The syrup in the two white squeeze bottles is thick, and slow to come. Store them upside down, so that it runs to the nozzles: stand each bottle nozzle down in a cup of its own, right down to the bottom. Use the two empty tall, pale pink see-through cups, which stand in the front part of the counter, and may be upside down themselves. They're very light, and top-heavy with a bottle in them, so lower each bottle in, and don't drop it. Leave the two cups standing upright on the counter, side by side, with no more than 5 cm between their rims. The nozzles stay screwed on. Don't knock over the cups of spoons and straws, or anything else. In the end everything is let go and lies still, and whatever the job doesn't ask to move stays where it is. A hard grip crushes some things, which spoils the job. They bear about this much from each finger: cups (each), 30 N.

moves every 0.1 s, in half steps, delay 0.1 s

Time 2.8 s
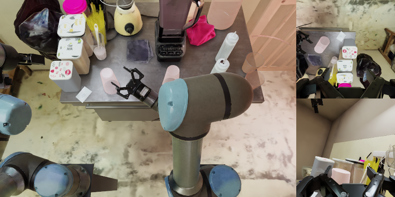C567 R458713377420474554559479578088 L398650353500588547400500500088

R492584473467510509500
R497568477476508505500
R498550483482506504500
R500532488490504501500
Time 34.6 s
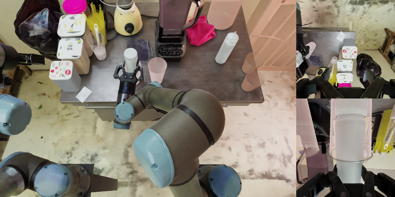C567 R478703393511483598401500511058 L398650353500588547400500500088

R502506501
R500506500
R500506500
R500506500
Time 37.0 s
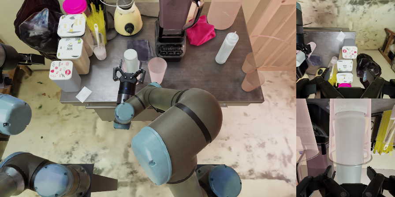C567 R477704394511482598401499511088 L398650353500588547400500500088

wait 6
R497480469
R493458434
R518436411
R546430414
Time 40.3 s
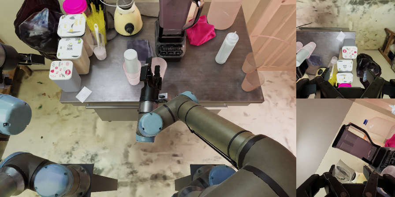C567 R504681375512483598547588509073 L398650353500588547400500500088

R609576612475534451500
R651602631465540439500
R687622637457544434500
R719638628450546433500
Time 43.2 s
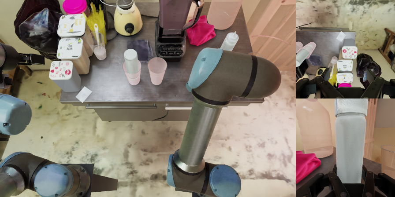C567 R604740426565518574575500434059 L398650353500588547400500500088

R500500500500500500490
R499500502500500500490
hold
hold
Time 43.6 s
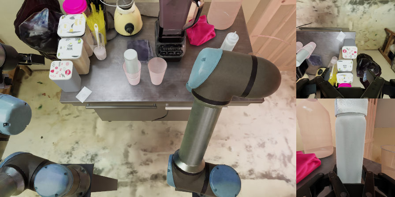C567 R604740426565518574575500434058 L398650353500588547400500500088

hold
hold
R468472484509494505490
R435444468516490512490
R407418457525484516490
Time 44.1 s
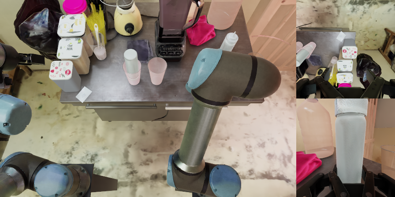C567 R601738424563517575576503435058 L398650353500588547400500500088

R407416461526482519490
R407418461528480520490
R406418463527480522490
R404418462527480522490
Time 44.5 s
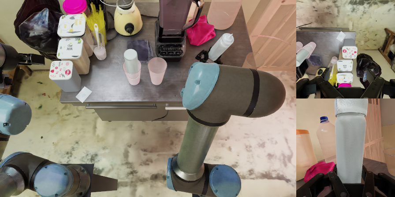C567 R584724417553511584581522446058 L398650353500588547400500500088

R404418462526480524490
R404418462525478525490
R406418463525478525490
R406420463522478526490
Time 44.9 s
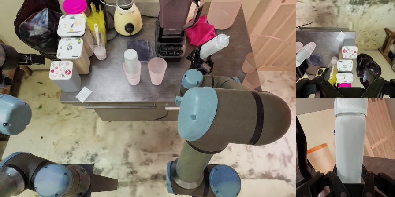C567 R567710410540504591582542462058 L398650353500588547400500500088

R404420462522478526490
R403420464519476527490
R403420464518476529490
R404420462517474530490
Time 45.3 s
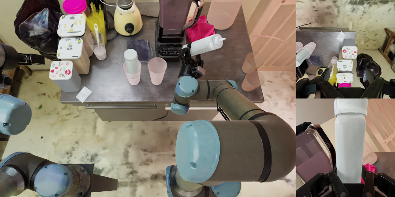C567 R548694403525497597577561482058 L398650353500588547400500500088

R404420462517474530490
R404420462516474529490
R403420464514476528490
R404418462513474530490
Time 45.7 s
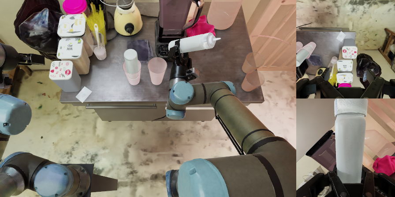C567 R533682397512492599567574498058 L398650353500588547400500500088

R404420462513474530490
R404420462512472532490
R403420464512472532490
R439446477506474567490
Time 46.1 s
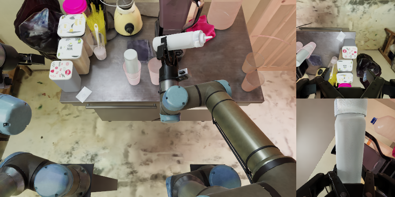C567 R513666390496484599548586516058 L398650353500588547400500500088

R474474490498476602490
R500496500490478628490
R500496500491478626490
R500496500493478627490
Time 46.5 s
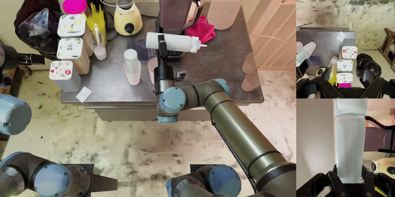C567 R510663388493483598480597515058 L398650353500588547400500500088

R500498500493478627490
R500500500492478629490
R500500500491478626490
R500498500493478627490
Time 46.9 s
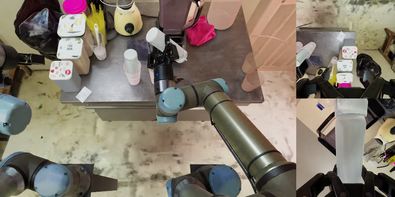C567 R510663388494483598421561505058 L398650353500588547400500500088

R500498500493478627490
R500498500496486580490
R500498500497494535490
hold
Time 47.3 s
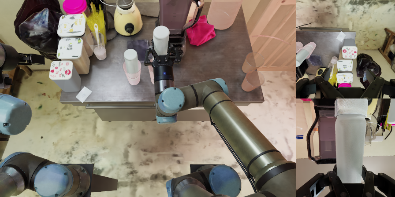C567 R510663388494483598400500494058 L398650353500588547400500500088

hold
hold
hold
hold
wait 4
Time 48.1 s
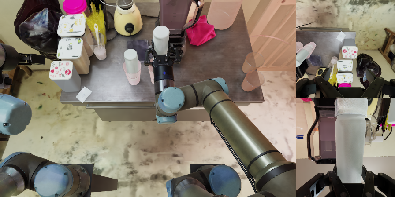C567 R510663388494483598400500494058 L398650353500588547400500500088

R498512503
R497540514
R492584526
R491624532
R494646527
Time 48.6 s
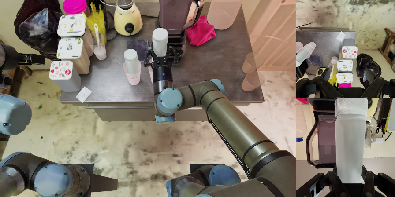C567 R509671391494483598400500494058 L398650353500588547400500500088

R497648517
R500636504
R501612498
R501576494
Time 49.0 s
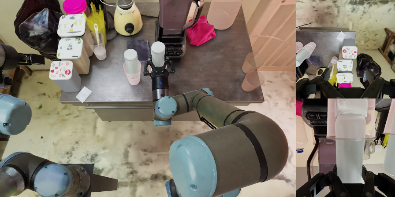C567 R508695394494483598400500494058 L398650353500588547400500500088

R502536497
R502512497
R501504498
R501504498
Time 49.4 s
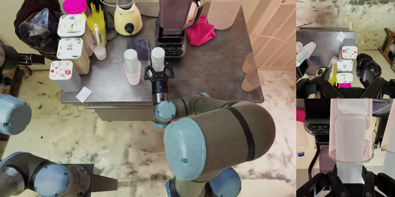C567 R508702394494483598400500494058 L398650353500588547400500500088

hold
R500504500
R500506500
R500508500
R501508498
R501508498
R501506498
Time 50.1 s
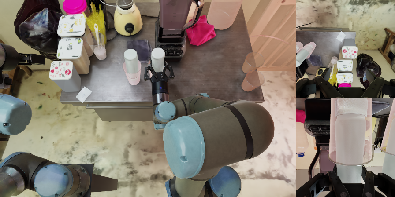C567 R508703393494483598400500494058 L398650353500588547400500500088

R500506500
R500506500
R500508500
R500508500
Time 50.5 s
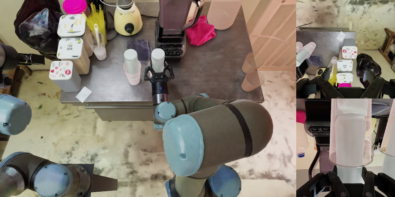C567 R508704393494483598400500494058 L398650353500588547400500500088

R500508500
R500508500
R501508498
R500500500
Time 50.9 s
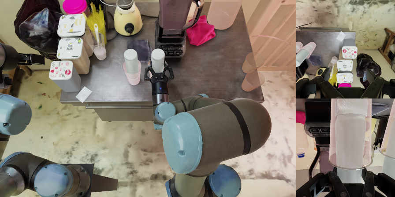C567 R508705394494483598400500494058 L398650353500588547400500500088

hold
R500498500
hold
hold
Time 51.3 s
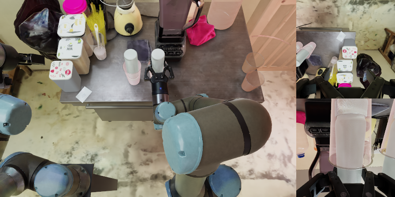C567 R508705394494483598400500494058 L398650353500588547400500500088

R500500500502500501530
R500500500502500501530
R500500500502500501530
R500502500498500499517
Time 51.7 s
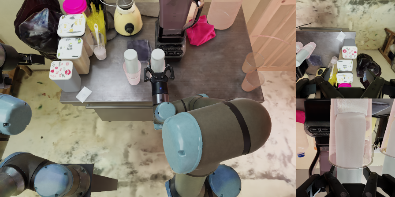C567 R508704394494482598400500494077 L398650353500588547400500500088

R500502500498500499505
hold
hold
hold
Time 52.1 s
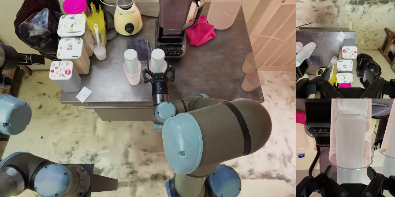C567 R508705394494483598400500494088 L398650353500588547400500500088

hold
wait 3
R502480469
R504458436
R506436403
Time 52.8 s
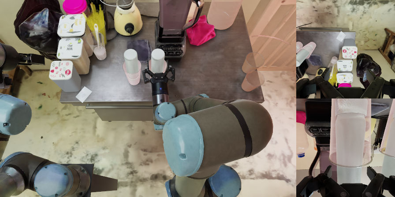C567 R508702389494483598400500494088 L398650353500588547400500500088

R507432394
R504454427
R502478467
hold
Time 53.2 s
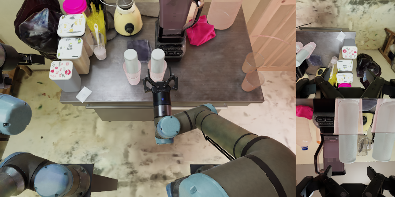C567 R509693376494483598400500494088 L398650353500588547400500500088

hold
hold
hold
hold
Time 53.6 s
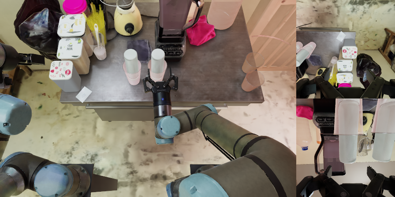C567 R509693376494483598400500494088 L398650353500588547400500500088

hold
hold
hold
hold
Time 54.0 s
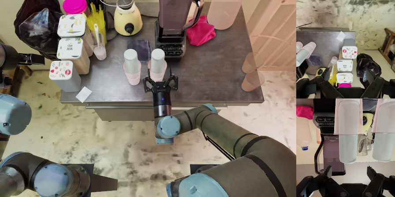C567 R509693376494483598400500494088 L398650353500588547400500500088

hold
hold
hold
hold
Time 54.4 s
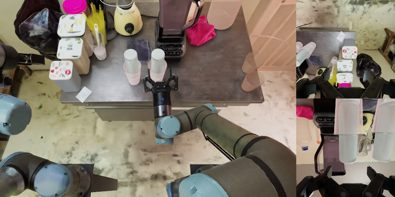C567 R509693376494483598400500494088 L398650353500588547400500500088

done
